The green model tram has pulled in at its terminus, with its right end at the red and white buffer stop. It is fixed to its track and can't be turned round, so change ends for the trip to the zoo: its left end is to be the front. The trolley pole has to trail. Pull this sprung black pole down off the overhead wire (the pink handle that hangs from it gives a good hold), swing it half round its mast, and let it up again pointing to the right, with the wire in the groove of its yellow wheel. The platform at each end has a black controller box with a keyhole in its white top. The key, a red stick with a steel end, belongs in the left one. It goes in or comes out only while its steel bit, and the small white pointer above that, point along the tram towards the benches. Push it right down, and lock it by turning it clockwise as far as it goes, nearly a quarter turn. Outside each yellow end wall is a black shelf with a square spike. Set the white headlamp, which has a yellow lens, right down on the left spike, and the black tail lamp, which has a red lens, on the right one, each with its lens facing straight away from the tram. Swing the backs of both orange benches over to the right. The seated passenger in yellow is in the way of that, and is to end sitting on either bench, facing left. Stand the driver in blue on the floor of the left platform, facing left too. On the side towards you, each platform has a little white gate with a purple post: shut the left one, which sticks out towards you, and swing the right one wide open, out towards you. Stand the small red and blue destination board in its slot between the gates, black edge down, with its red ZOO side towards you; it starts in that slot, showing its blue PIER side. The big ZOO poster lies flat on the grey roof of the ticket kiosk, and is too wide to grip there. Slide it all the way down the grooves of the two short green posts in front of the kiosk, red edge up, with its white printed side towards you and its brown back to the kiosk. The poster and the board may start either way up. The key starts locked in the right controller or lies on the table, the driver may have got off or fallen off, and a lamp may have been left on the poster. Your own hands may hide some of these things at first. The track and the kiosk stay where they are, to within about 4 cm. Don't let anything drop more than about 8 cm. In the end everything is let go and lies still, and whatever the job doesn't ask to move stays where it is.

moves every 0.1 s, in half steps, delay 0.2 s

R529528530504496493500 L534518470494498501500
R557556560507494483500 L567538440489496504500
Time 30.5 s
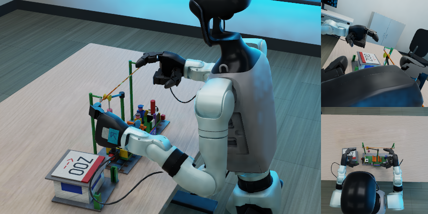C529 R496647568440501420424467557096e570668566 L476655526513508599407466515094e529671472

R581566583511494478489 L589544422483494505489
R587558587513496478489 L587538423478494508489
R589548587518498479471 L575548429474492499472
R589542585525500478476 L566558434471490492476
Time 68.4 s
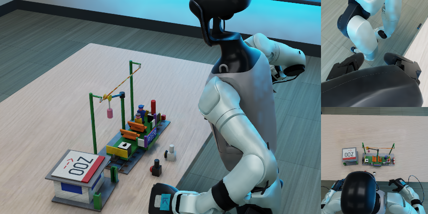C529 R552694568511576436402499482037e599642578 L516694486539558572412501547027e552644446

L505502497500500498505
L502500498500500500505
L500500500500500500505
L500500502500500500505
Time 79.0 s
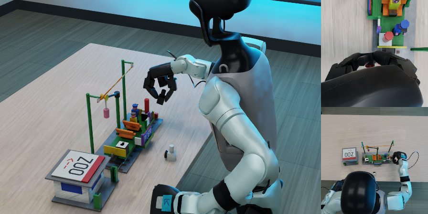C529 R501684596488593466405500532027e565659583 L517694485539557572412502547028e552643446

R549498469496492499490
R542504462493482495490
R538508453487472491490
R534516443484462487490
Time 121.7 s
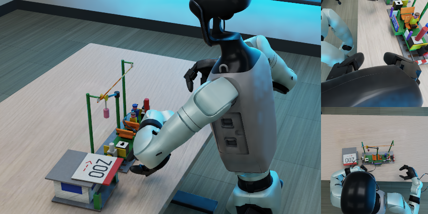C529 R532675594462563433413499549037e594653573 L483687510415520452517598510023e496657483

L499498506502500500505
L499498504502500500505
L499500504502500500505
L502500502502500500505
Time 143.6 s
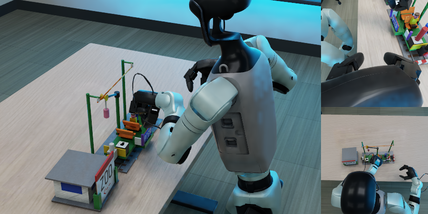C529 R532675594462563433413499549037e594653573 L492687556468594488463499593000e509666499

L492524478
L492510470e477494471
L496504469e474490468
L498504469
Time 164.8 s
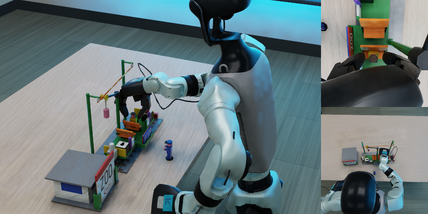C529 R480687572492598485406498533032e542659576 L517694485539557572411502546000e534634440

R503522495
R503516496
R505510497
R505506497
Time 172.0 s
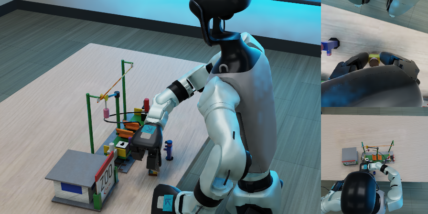C529 R501703528517598493483496401020e531653573 L517694485539557572411502546000e534634440

hold
R500500500500500500522
R500500500500500500522
R500500500500500500518
R500500500500500500512
R500500500500500500509
R500502500500500500507
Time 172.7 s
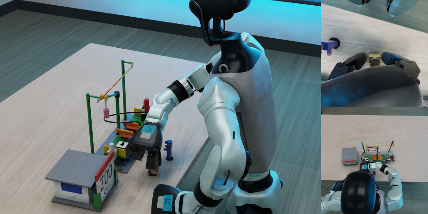C529 R501703528517598493483496401029e531653573 L517694485539557572411502546000e534634440

R500500500500500500506
R500502500500500500505
R502500500500500500505
R500500502500500500505
R500500500500500500505
R500500500500500500505
R500500500500500500505
R500478500500500500505
R500454500500500500505
R501432494498498500505
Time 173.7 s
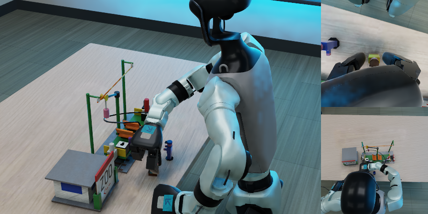C529 R501703528517598494484496401032e532653573 L517694485539557572411502546000e534634440

R499426494498500502505
R519440485498500502505
R541456480
R519472487490524498500
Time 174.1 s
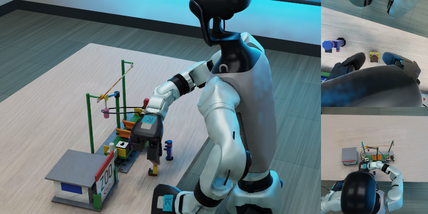C529 R502693528517598495485497401032e533652577 L517694485539557572411502546000e534634440

R485478501483546495500
R451482519477568491495
R440482527474574489495
R436480534470578486483
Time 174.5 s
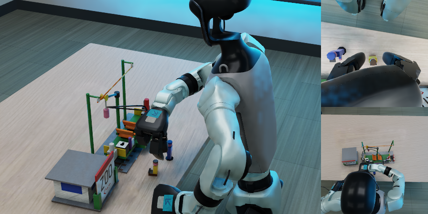C529 R505690526518598489474494404032e538654579 L517694485539557572411502546000e534634440

R435480538466578485484
R440480543464576487479
R444480548462576486486
R449480549458574486485
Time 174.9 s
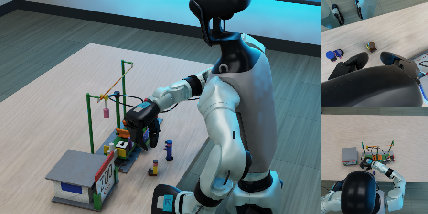C529 R493687532515592463429484431019e543657579 L517694485539557572411502546000e534634440

R453478552456572487492
R459478553453570489500
R462480556453568489500
R476486536469544492500
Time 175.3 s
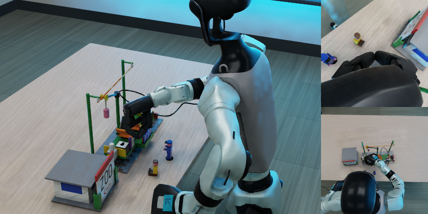C529 R485684540500578438406479474000e547661577 L517694485539557572411502546000e534634440

R488490518486520497500
R500496502
R501496496
R503498496
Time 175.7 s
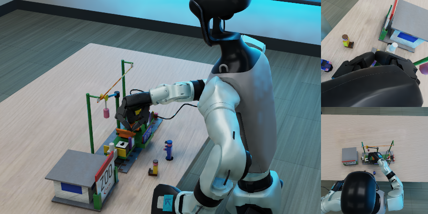C529 R481683546487568428402482501000e549663575 L517694485539557572411502546000e534634440

R503498496
R503498496
hold
hold
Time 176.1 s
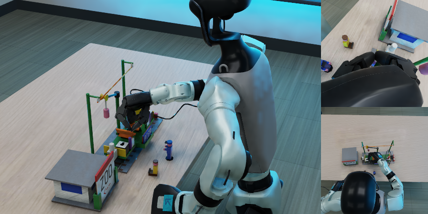C529 R481682545486567427402481501000e550663575 L517694485539557572411502546000e534634440

hold
R500520500
R500538500
R504538511
R508526520
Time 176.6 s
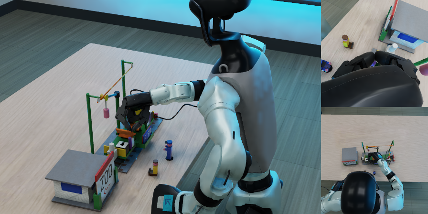C529 R481683545486567427402481501000e550663575 L517694485539557572411502546000e534634440

R511508529
R508500530
R508500532
R505504525501506496500
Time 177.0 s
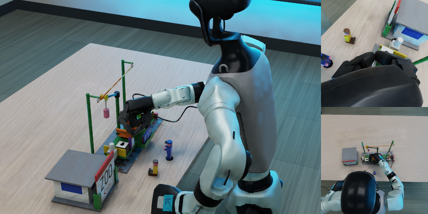C529 R482687547487567427402480499000e551663575 L517694485539557572411502546000e534634440

R505508525501506496500
R505512525501506496500
R507514526
R507514524
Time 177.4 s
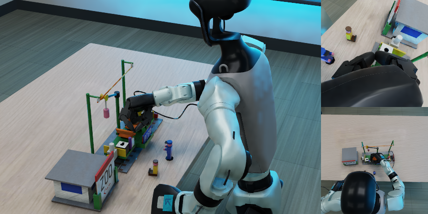C529 R483686550486567427402479499000e552662577 L517694485539557572411502546000e534634440

R504506519
R504502513
R502502509
R501500504
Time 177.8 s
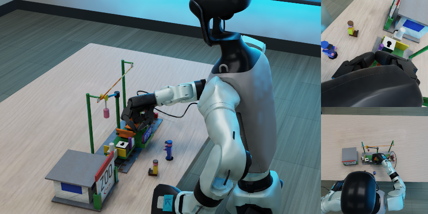C529 R484688554486567427402481501000e553662578 L517694485539557572411502546000e534634440

R499498504
R499498504
R499500504
hold
R501500506
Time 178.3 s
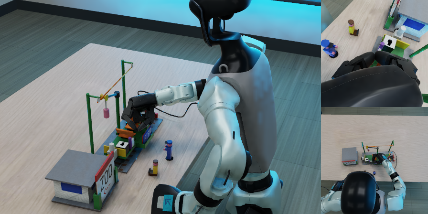C529 R484688554486567427402481501000e553662578 L517694485539557572411502546000e534634440

R502500511
R504500511
R504502511
R504502513
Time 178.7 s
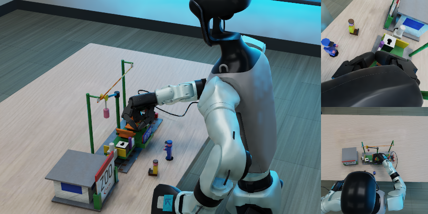C529 R485688555486567427402481501000e554662578 L517694485539557572411502546000e534634440

R503504515
R503504515
R501504515
R500500500500500500500
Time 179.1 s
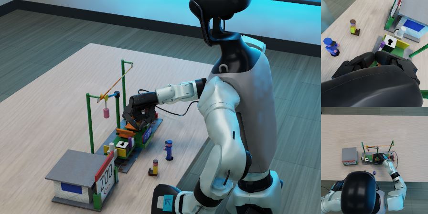C529 R485688556487566426402480500000e554662579 L517694485539557572411502546000e534634440

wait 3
R499480496
R498460491
R489460465502498502514
R480472439501498504506
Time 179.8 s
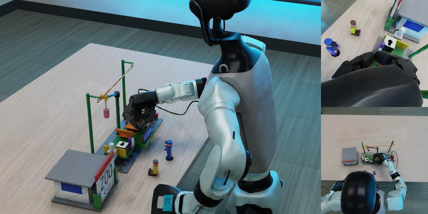C529 R485686555487566426402480500000e554662579 L517694485539557572411502546000e534634440

R478486438503498505505
R478492445505498505496
R479494453505498503500
R479496453505498503500
